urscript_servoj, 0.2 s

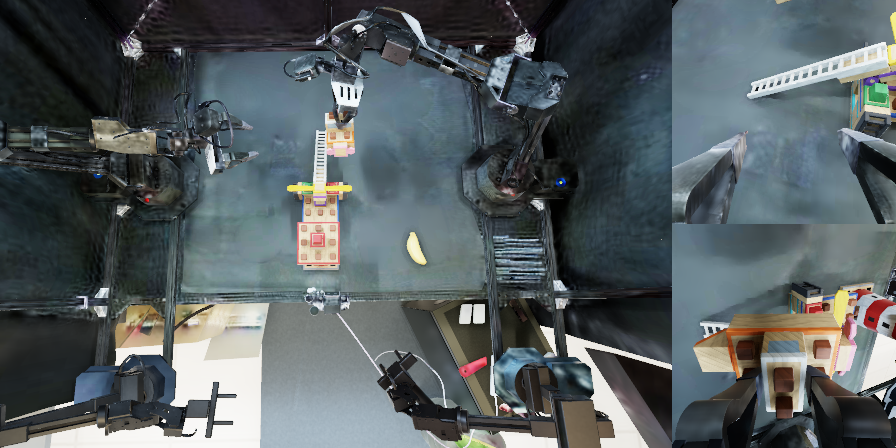R joints -23 15 -18 25 89 -18, 85 -22 230, -37 20 -91, -93 3 38, 31. L joints 8 -48 69 37 8 -39, 57 189 178, 19 -87 -46, -98 -22 0, 60. Camera -310 -5 1035, 19 -1 -98, -1 -100 1
servoj([-0.4034, 0.2653, -0.3166, 0.4323, 1.5611, -0.3204]) # right
rq_move(133) # right
servoj([0.1374, -0.8412, 1.2077, 0.6480, 0.1377, -0.6894]) # left
rq_move(18) # left

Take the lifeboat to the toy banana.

servoj([-0.3013, 0.1758, -0.2530, 0.3765, 1.5457, -0.2452]) # right
rq_move(178) # right
servoj([0.1355, -0.8320, 1.2105, 0.6435, 0.1434, -0.6899]) # left
rq_move(20) # left
